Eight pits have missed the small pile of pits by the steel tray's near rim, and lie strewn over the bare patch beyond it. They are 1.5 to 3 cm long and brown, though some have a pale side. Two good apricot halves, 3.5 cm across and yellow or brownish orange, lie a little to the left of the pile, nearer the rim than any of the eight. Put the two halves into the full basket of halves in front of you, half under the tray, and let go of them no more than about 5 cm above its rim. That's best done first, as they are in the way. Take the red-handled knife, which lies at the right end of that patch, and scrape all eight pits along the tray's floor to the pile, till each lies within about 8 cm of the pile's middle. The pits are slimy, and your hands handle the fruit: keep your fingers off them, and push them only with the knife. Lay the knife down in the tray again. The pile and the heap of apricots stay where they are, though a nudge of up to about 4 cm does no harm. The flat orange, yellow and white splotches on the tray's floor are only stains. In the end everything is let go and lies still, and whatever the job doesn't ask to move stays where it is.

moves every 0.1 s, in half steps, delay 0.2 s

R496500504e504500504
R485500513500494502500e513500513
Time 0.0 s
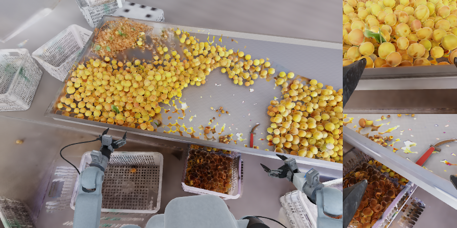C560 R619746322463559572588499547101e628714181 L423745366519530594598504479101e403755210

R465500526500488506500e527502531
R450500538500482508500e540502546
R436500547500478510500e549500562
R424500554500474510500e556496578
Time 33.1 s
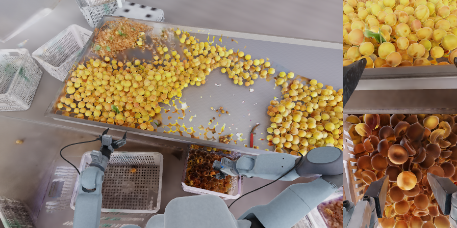C560 R561809320465593513534500594053e633663288 L423745366519530594598504479101e403755210

hold
hold
hold
hold
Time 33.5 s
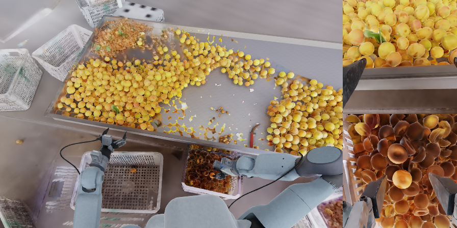C560 R561809320465593513534500594055e633663288 L423745366519530594598504479101e403755210

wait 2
R500496500e498496498
R504482504500502498500e496482494
R508462508500504496500e491462484
R512444509500504494500e489444474
R516430507500506494500e486432461
R520418505500510494500e484422447
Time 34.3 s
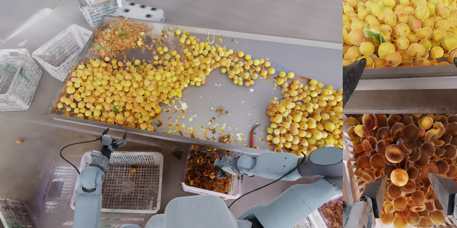C560 R562804321467594513536500593055e632658285 L423745366519530594598504479101e403755210

R524410501500512494500e483418433
R524404497500514494500e482420417
R524404491502518496500e484426405
R519406485502520500500e483434395
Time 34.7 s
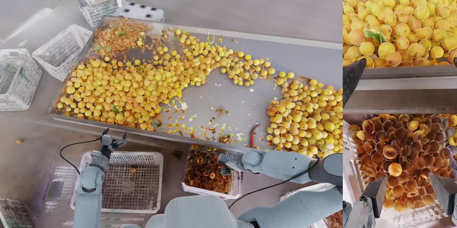C560 R568785322473595515545499589055e629642271 L423745366519530594598504479101e403755210

R515414477502520502500e483446391
R511422477502520504500e485460393
R505434476502518506500e487474400
R503446480502516506500e490484416
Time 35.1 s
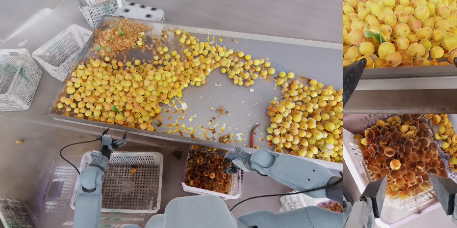C560 R571767318474594520558499581055e626631252 L423745366519530594598504479101e403755210

R499462482500512504500e491490436
R499478488500506502500e494496462
R500492494e497498484
hold
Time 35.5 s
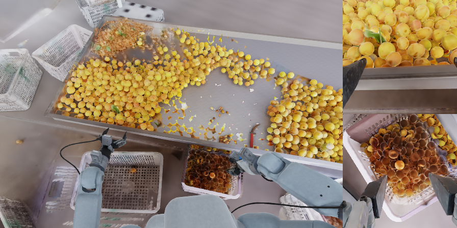C560 R571759315472593523565500576055e624628238 L423745366519530594598504479101e403755210

hold
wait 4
R502500508502504500500e500500502
R509496532504512502500e504504508
R523494561506524502500e511510518
